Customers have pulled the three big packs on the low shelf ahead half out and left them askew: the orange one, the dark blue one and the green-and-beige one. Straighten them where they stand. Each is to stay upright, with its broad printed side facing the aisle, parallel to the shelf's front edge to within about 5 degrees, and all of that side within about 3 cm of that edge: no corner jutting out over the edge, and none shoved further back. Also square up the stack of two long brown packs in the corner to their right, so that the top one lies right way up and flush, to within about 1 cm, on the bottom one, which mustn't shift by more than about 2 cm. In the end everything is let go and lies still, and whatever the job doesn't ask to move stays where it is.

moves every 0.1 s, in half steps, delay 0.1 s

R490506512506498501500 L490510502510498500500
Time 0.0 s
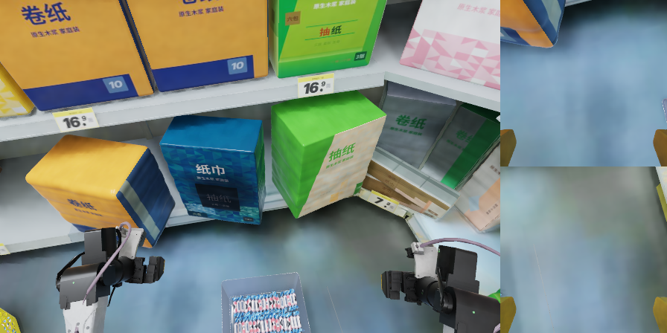C550 R591690312503587549600501493094 L415692328505588547600499492094

R480514524512498500500 L478520502518494501500
R453526550527494502500 L457540497541490501500
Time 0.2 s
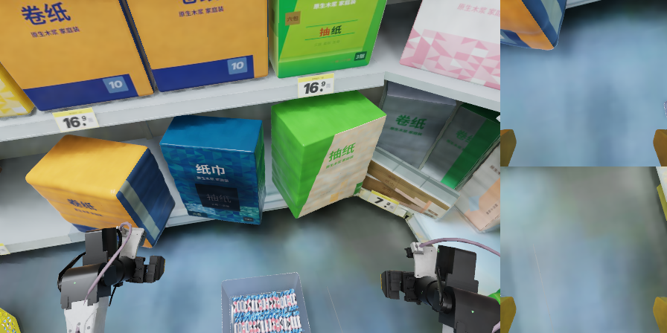C550 R591691313503587550600501493094 L414694329504587549600500493094

R431532564537494502500 L440548494559486501500
R419542572543494503500 L433562485569486501500
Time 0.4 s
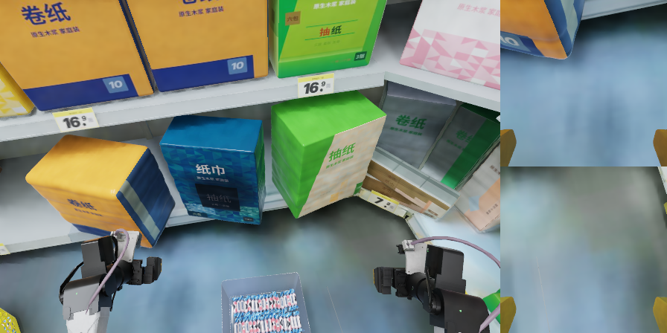C550 R584695321500579561600501499094 L406699331497575566600503501094

R415550577543496505500 L435572486571490499500
R418556578544496507500 L440580492568492497500
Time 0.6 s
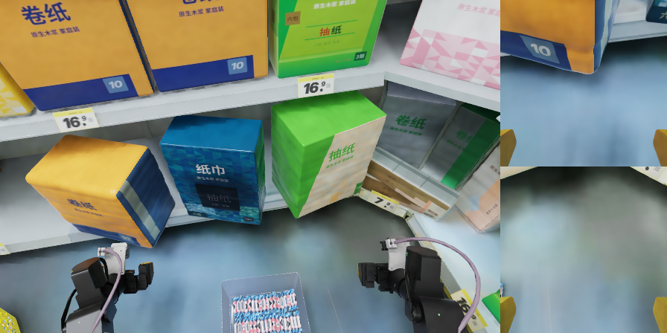C550 R578697327497572570600501503094 L400702331491562578600504507094

R420560578542498507500 L447584499566496495500
R421560576541498505500 L466574516549500492500
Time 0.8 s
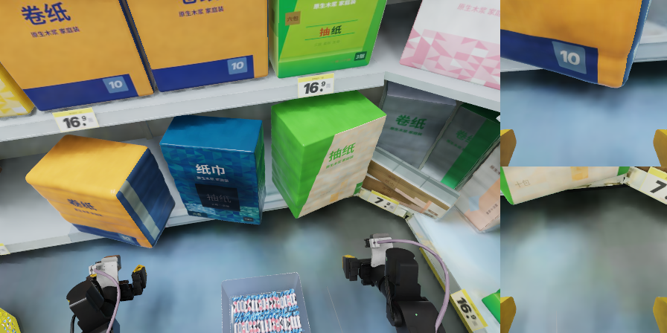C550 R570702335493560580600502507094 L392708331484542589599506514094

R421560578541498503500 L480568530534504486500
R426570583537498502500 L494546539518506487500
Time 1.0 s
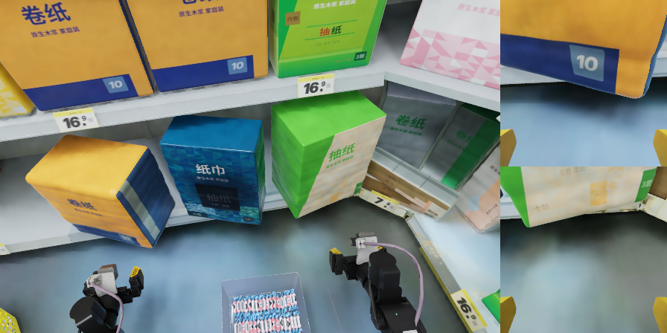C550 R562705343489545589599502511094 L388713333483526595598506517094

R429580585533498501500 L498538535504504485500
R443572582522500500500 L503520520500502490500
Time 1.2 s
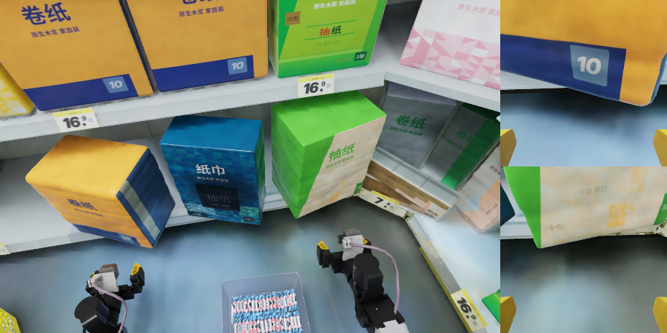C550 R554710353486528595599502514094 L386719337484524596599501516094

R455564582514500498500 L506500511
R476540565508502497500 L505494503
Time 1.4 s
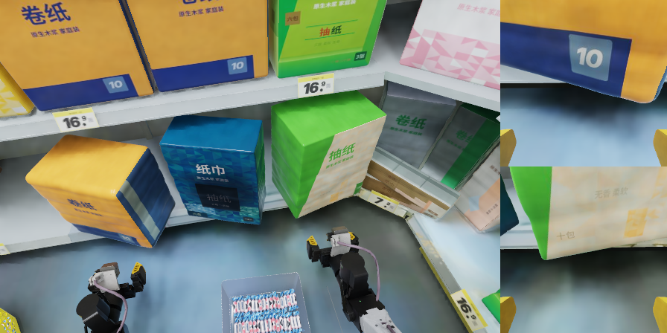C550 R549718360485525596599501515094 L386719338485523596599499516094

R487512555506502499500 L504496501
R490474540510502500500 L502496502
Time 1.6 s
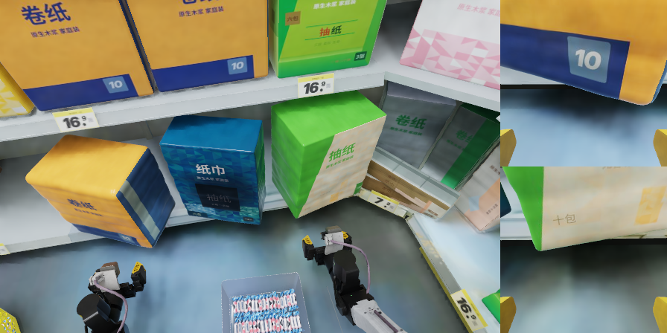C550 R548724363486528595599501515094 L386719338485523596599499515094

R493458530512502500500 L504496501
R497464519510502500500 L504496501
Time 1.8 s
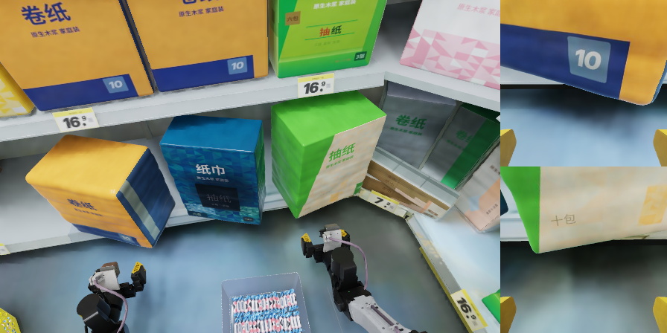C550 R548723364486527595599501515094 L386719338485523596599499516094

R497470517510502500500 L504496501
R496472515510502500500 L502496502
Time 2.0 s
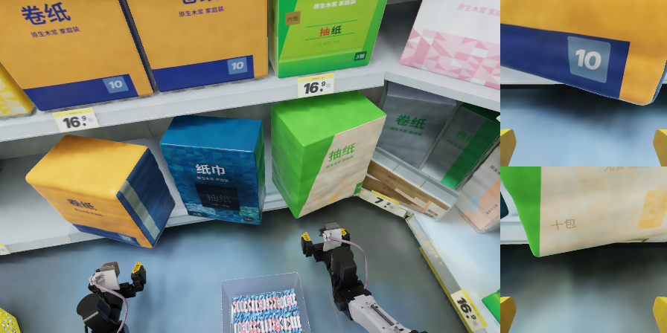C550 R548723365486526595599501515094 L386719338485523596599499516094

R496472515508502501500 L502496502
R496476515508500499500 L502498502
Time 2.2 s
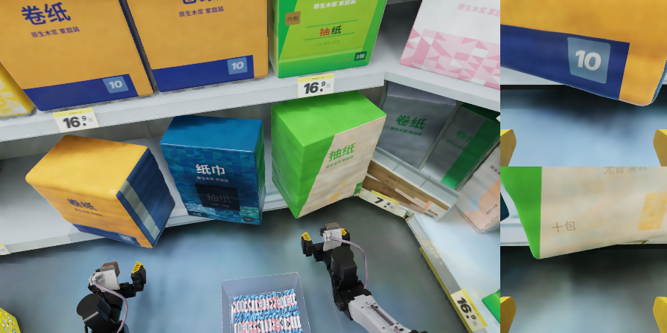C550 R548722365486526596599501515094 L386719338485523596599499516094

R496476515508500499500 L504498501
R496476515508500499500
R496476515506500499500
R496476515506502499500
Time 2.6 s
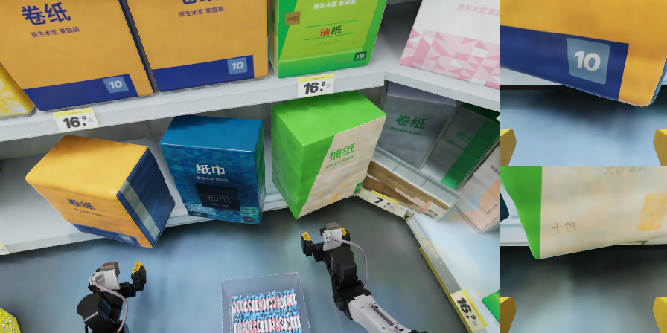C550 R548722365486526596599501515094 L386719338485523596599499515094

R498478511506502501500
R497484509
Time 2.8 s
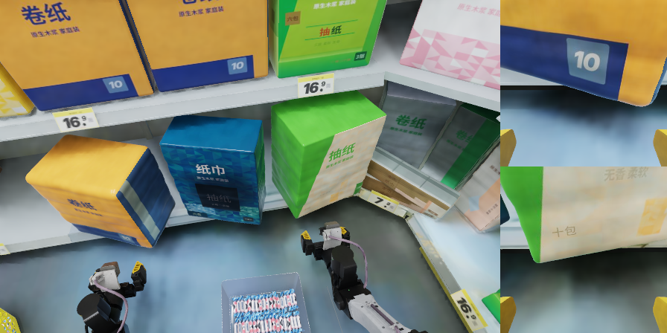C550 R548721365486525596599501515094 L387719338485523596599499515094

R497484509
R497484509
R497484509
R497484509
R497484509
R497486509
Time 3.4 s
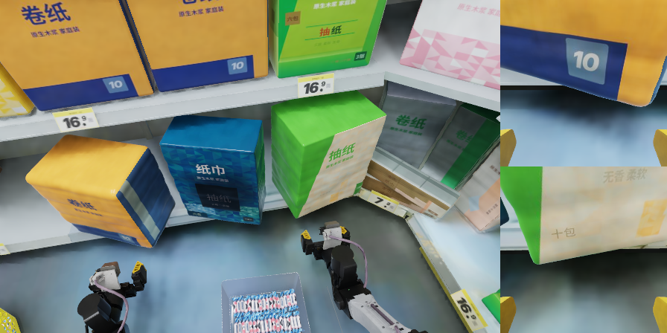C550 R548720366486524596599500514094 L387719338486523596599498515094

R497490505
R498494502
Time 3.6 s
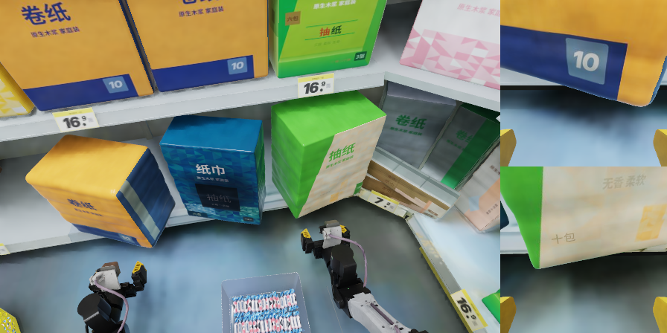C550 R548720366486524596599500514094 L387719338486523596599498515094

R498496502
R498496502
R498496502
R498496502
R498496502
R498496500
R498496500
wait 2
R498496500
R498498514 L498502514
R499500529 L496504527
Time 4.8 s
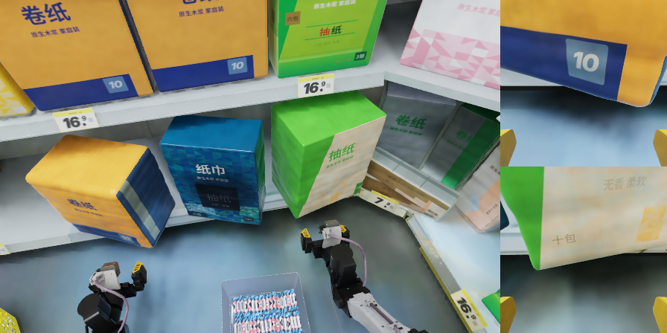C550 R547720367486523596599500514094 L387718338486522596599499515094

R499508557500498500500 L489516557
R500516577 L483518580
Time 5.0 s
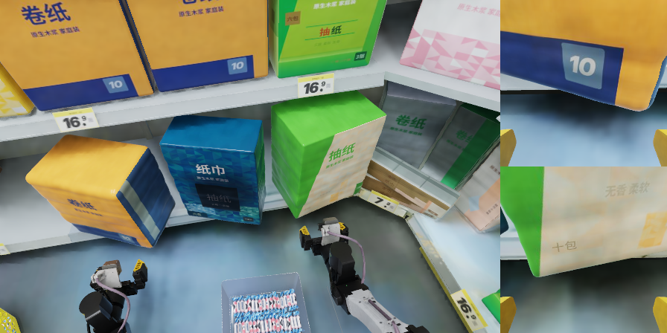C550 R547719370486522597599501514094 L387719341486522597599499514094

R495518584 L482506590
R495516582 L484492588
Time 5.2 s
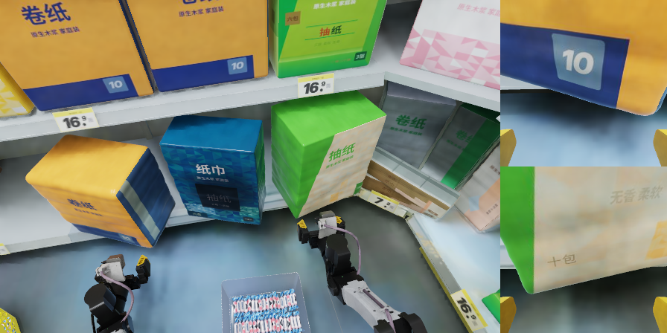C550 R546720379487522597599501513094 L387723349488524596599498513094

R485512569 L494484578
R477508558 L503484570
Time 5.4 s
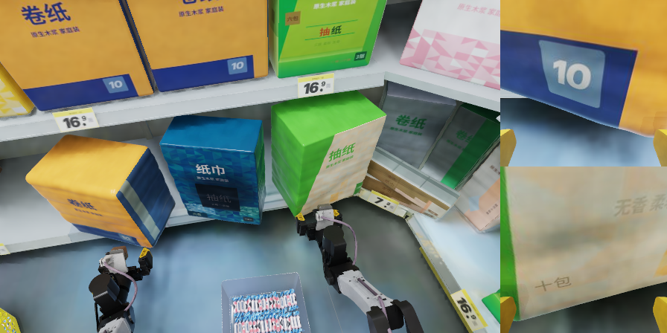C550 R545721384487522597599501513094 L388723354488524596599498513094

R474508553 L509484567
R472508551 L512484571
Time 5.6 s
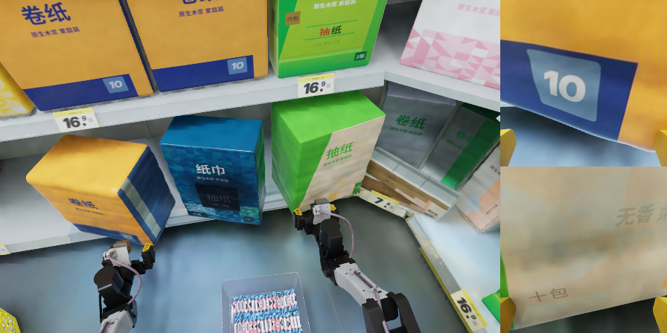C550 R543721389486522597599501514094 L389723358488524596599499513094

R468510552 L512484573
R466510552 L512484573
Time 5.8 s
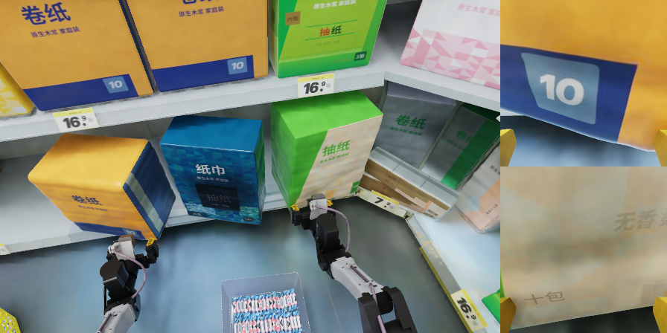C550 R541721393485522596599501515094 L391724363488524596599499513094

R473510555 L510482575
R477512556 L508484576
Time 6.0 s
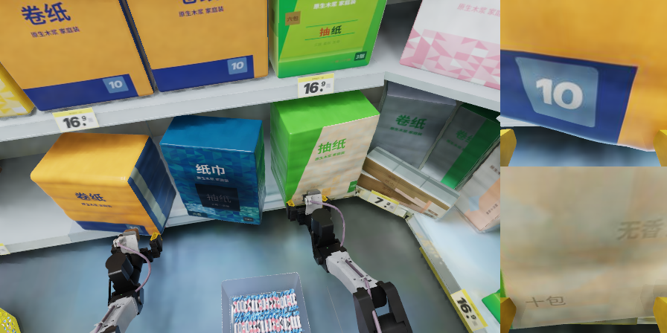C550 R537721398484522596599501516094 L393724368488525596599499513094

R485512555 L506484576
R493512554 L504484576
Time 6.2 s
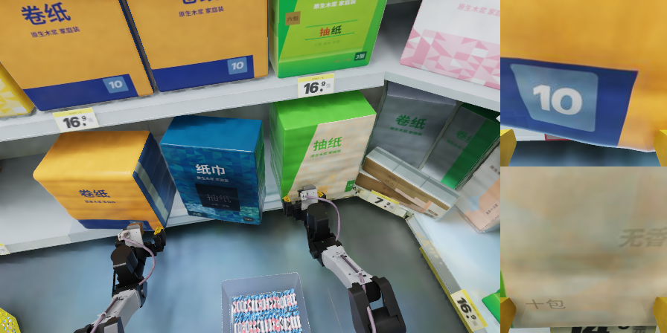C550 R534721402484522596599501516094 L395723373488525596599499513094

R498514549 L502486575
R499514543 L500486573
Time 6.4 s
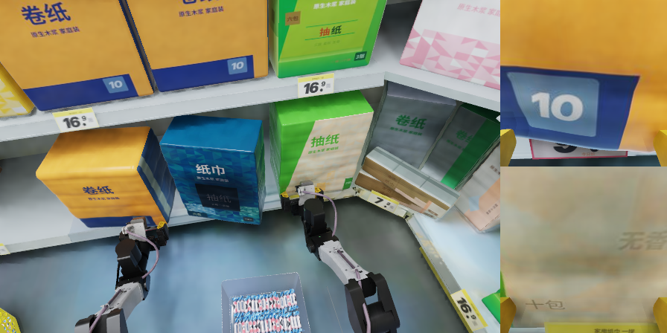C550 R533721408485522597599500515094 L397723380488524596599499512094

R503514530 L494490564
R503514520 L491490558
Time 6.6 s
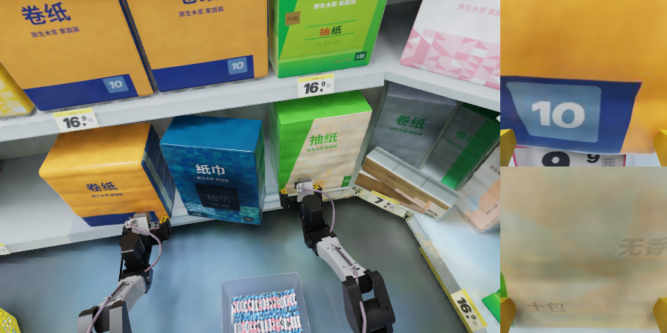C550 R533721410486522597599500514094 L398723383488523597599499512094

R505512495 L490494548
R508508474 L487494545
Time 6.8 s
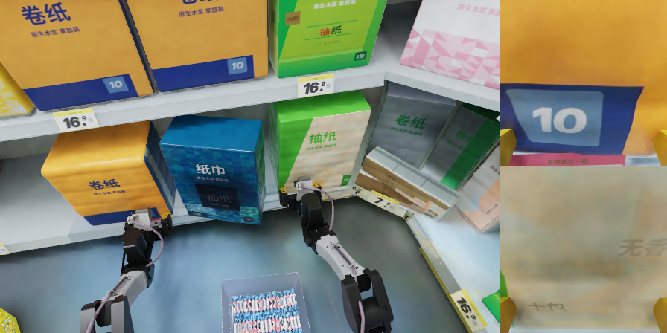C550 R532720411486522597599500514094 L398722387488523597599499512094

R522502434498500502500 L487496531
R532492398 L489496520
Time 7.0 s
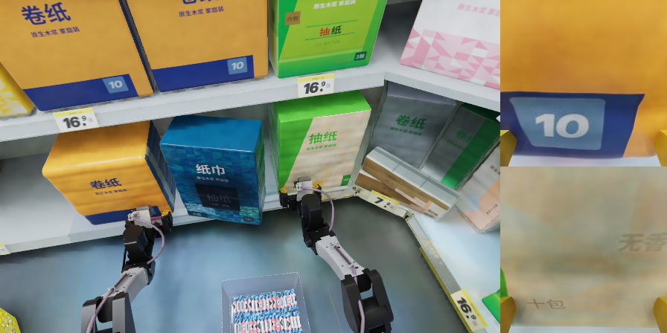C550 R533723410486522597599500514094 L398722389487523597599499513094

R557458387507508519500 L494492487
R578434394518518534500 L497488458
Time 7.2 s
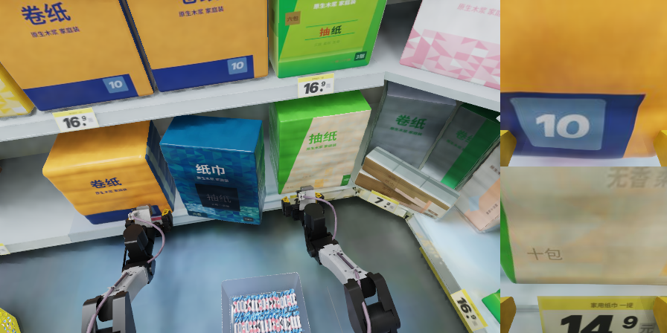C550 R535725401486523596599500514094 L398722389487523597599499513094

R609444409521528553500 L508480414
R635472421519536566500 L520466385
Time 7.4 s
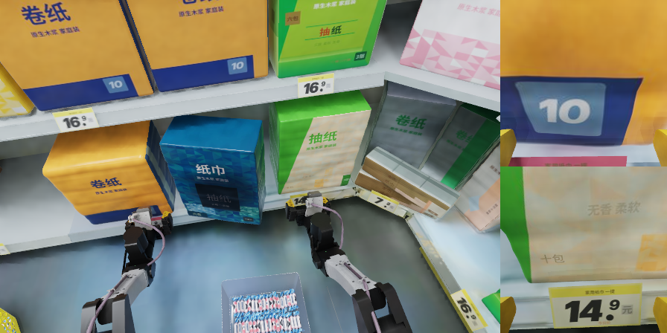C550 R541715392488510599599511511094 L399723383486524596599499514094

R652488429516542574500 L544458383
R654492428517542578500 L565464390
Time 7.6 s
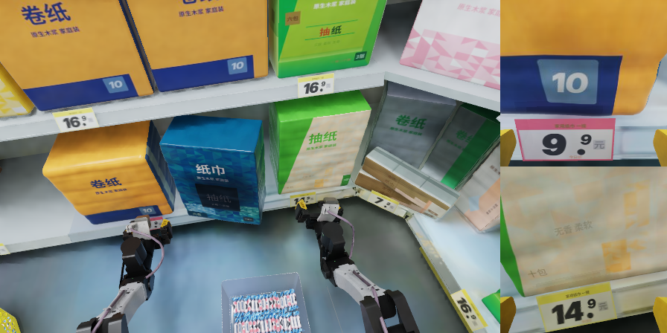C550 R553714387498503600596528501094 L402718372486523596599499514094

R650482427521542582500 L585474401
R650476425526542583500 L588476407
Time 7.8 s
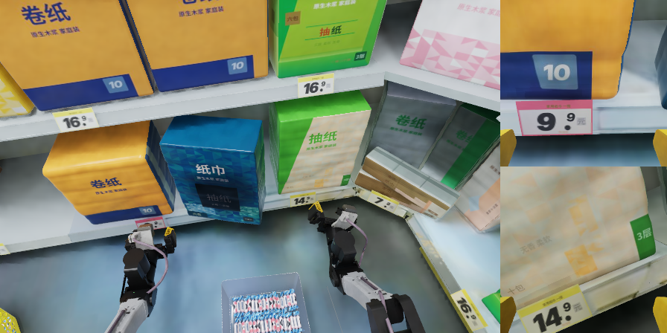C550 R564713382509497600589545493094 L411716363489523597599500512094

R650476425526542585500 L591478422500494500500
R650478423528542585500 L591482437500490500500
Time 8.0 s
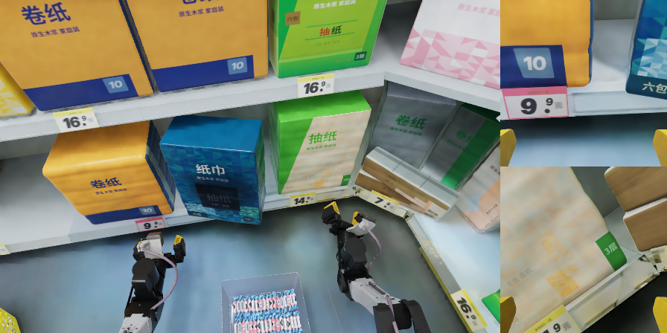C550 R575710378521493597577563488094 L422713356492522597600500509094

R649478421530542584500 L597492462500486500500
R649478419534542584500 L602498479498482500500
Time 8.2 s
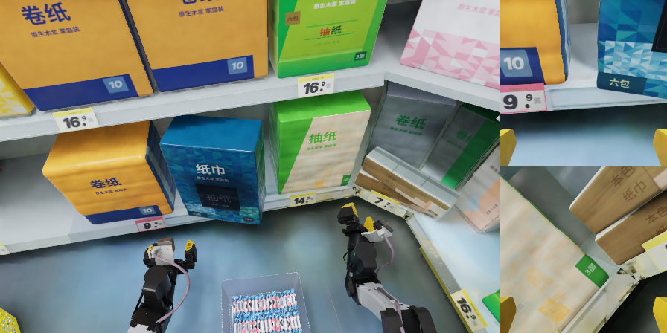C550 R583709374531492595565574485094 L430712352494521597600500507094

R647480417534542584500 L604502493496480501500
R645484418534542584500 L606490505500478500500
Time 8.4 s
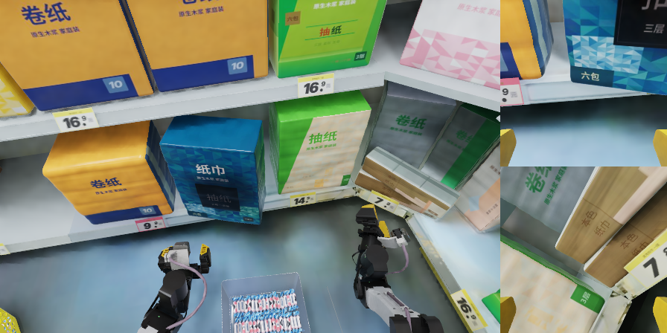C550 R598706368546492588542589486094 L445714349494524597600501505094

R637486431533538576500 L609476511504480497500
R627486445533536568500 L611476512506480497500
